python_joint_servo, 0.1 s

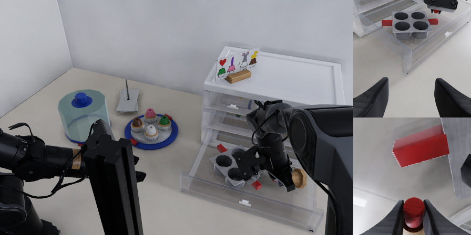R joints 20 117 -73 -28 52 -77, 370 -197 52, 19 -32 -93, 85 52 -1, 18. L joints -46 58 -5 7 -19 -5, 184 115 151, 62 -61 -50, -70 -71 0, 45. Camera -199 -140 657, 72 30 -62, 38 -93 0
right.servo_j([0.349, 2.045, -1.266, -0.484, 0.905, -1.338])
right.gripper.move(0.018)
left.servo_j([-0.809, 1.010, -0.082, 0.115, -0.324, -0.084])
left.gripper.move(0.045)

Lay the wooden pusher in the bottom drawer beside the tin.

right.servo_j([0.347, 2.040, -1.258, -0.484, 0.892, -1.341])
right.gripper.move(0.013)
left.gripper.move(0.046)
